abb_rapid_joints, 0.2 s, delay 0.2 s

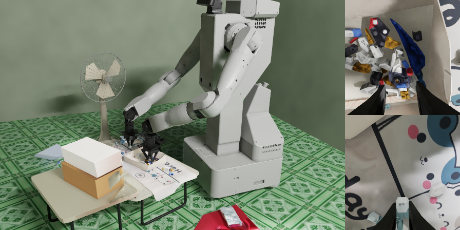R joints -29 -28 52 67 38 -27 68, 568 -183 39, 0 0 -100, 100 1 0, 15. L joints 47 28 -90 -75 -39 -7 62, 502 59 45, 0 0 -100, -44 90 0, 37. Camera 958 1705 940, -32 -88 -34, -94 34 0
T_ROB_R: MoveAbsJ [-28.8,-27.8,52.1,66.5,38.1,-26.9,67.8], vmax, fine, tool0;
T_ROB_R: g_MoveTo 14.5;
T_ROB_L: MoveAbsJ [47.3,27.8,-90.0,-75.1,-38.7,-7.0,62.4], vmax, fine, tool0;
T_ROB_L: g_MoveTo 37.4;

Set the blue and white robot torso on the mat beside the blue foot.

T_ROB_R: MoveAbsJ [-28.8,-26.7,52.2,64.0,38.0,-25.7,66.4], vmax, fine, tool0;
T_ROB_R: g_MoveTo 11.1;
T_ROB_L: MoveAbsJ [46.7,26.6,-90.3,-72.8,-39.1,-7.7,60.7], vmax, fine, tool0;
T_ROB_L: g_MoveTo 38.5;
